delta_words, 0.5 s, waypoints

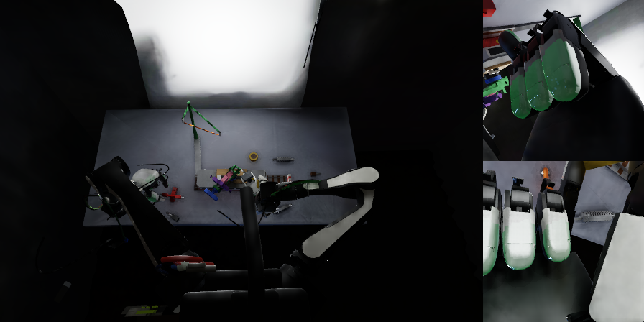R 94 1066 447, 40 45 80, 27 -89 36, 42, tips 30 100 70, 34 34 78, 15 70 -3, 30 67 -19, 44 66 -31. L -296 1142 439, 48 87 -8, 16 0 99, 43, tips 7 -108 87, 6 -40 90, 16 -80 19, 36 -79 13, 54 -79 7. Camera 1203, 2 89 46, 100 -2 0

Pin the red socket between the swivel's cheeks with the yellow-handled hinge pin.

R close 42t500500500 L right 2 down 30 near 2 tipaway 1 tipright 1 close 25t501508499i501493498
